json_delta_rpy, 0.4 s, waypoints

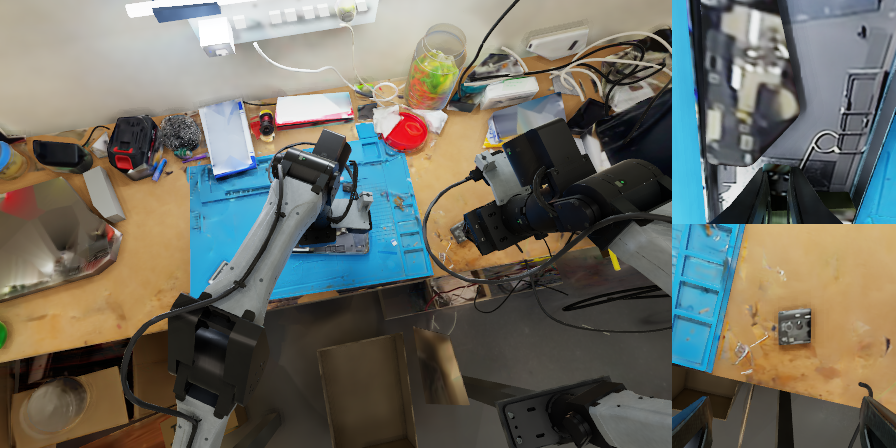R 325 -237 137, 24 6 -97, 22 -97 0, 76. L 405 39 20, -1 0 -100, -99 10 1, 12. Camera 185 49 712, 31 -7 -95, -21 -98 0

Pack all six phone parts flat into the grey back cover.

{"right": {"position": {"x": 0.0, "y": 0.0, "z": 0.1}, "rotation": {"roll": -0.1, "pitch": 0.1, "yaw": 0.0}}, "left": {"position": {"x": 3.1, "y": 0.5, "z": 1.5}, "rotation": {"roll": 0.3, "pitch": -0.8, "yaw": 1.0}, "grip": 0.06}}
